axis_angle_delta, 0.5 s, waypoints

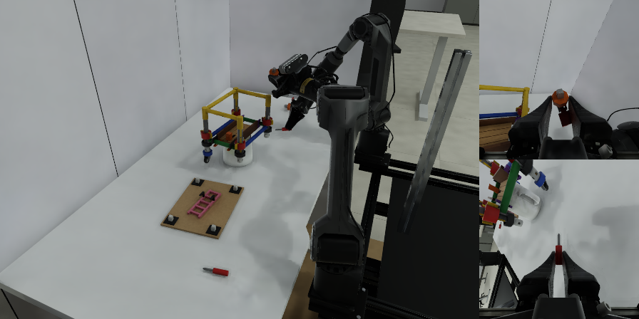R 272 -267 43, 29 67 -68, 32 -74 -60, 11. L 302 -183 252, 87 -49 -3, -46 -83 33, 29. Camera -31 842 643, 34 -77 -55, -91 -41 0

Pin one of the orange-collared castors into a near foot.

right position: 0.0 0.0 0.0; gripper: 0.0
left position: -0.8 -0.5 -7.5; rotation: 0.96 0.20 0.20 11.3; gripper: 1.9
